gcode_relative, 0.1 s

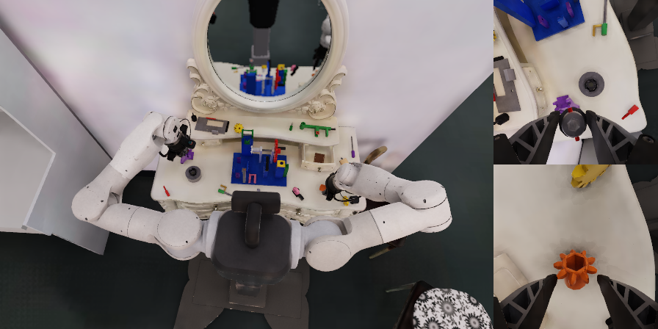R 340 -318 47, 24 13 -96, -91 38 -18, 50. L 387 290 230, 19 -10 -98, -93 29 -21, 31. Camera -199 12 1242, 47 2 -88, 6 -100 1

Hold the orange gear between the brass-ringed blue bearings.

T1 G91 G1 X0.4 Y-0.1 Z-2.0 A0.0 B0.0 C0.0 S49.8
T2 G91 G1 X0.0 Y0.0 Z0.0 A0.0 B0.0 C0.0 S0.0
